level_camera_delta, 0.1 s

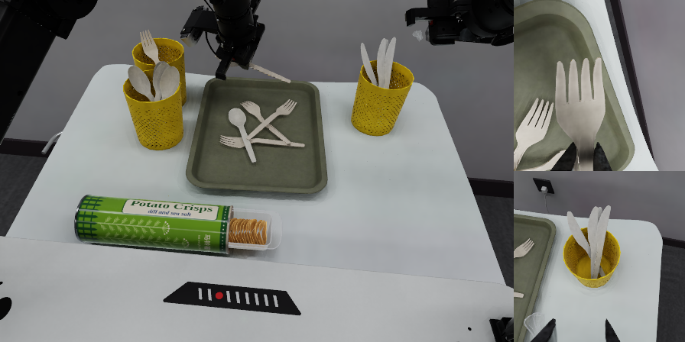R 254 266 501, -9 72 69, 99 0 13, 30. L -5 419 665, 15 92 37, 36 -40 84, 10. Camera 507, 2 73 68, 100 -3 0

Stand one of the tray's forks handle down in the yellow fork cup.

R500500500500500500502 L500490505503499500490
